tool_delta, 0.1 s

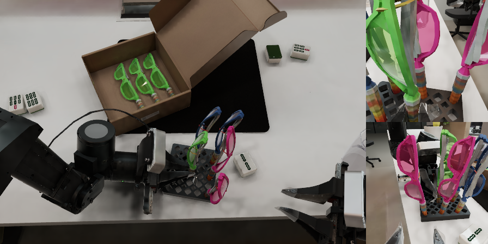R 171 498 148, -95 10 31, 31 -2 95, 28. L 10 573 229, 98 18 1, 1 0 -100, 10. Camera 603, 0 86 51, 100 0 0

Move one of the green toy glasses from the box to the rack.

R500500500500500500500 L500500500500500500519
